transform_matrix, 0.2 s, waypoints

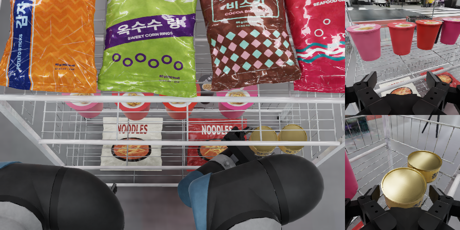R 546 -160 -501, 53 -69 -49, -79 -61 1, 85. L 441 272 -448, 87 -35 -34, -37 -93 0, 85. Camera 206 85 770, 32 -1 -95, -2 -100 0
right matrix: 0.308 -0.789 0.532 0.546 -0.387 -0.614 -0.688 -0.160 0.869 0.006 -0.495 -0.501; gripper: 0.085
left matrix: 0.314 -0.374 0.872 0.441 -0.129 -0.927 -0.351 0.272 0.941 -0.002 -0.340 -0.448; gripper: 0.085

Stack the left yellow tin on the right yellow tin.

right matrix: 0.308 -0.788 0.533 0.552 -0.388 -0.616 -0.686 -0.167 0.869 0.005 -0.495 -0.507
left matrix: 0.315 -0.374 0.872 0.441 -0.129 -0.928 -0.351 0.272 0.940 -0.002 -0.340 -0.448
